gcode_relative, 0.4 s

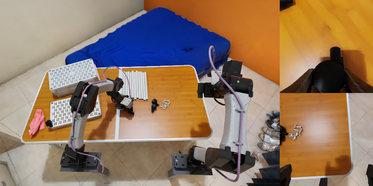R 274 -354 313, 47 0 -88, -2 -100 -1, 90. L 315 53 23, -35 -60 -71, -87 50 1, 36. Camera -137 -37 947, 53 2 -85, 2 -100 -1

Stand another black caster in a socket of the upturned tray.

T2 G91 G1 X12.7 Y30.1 Z29.9 A7.6 B-1.5 C3.7 S0.0
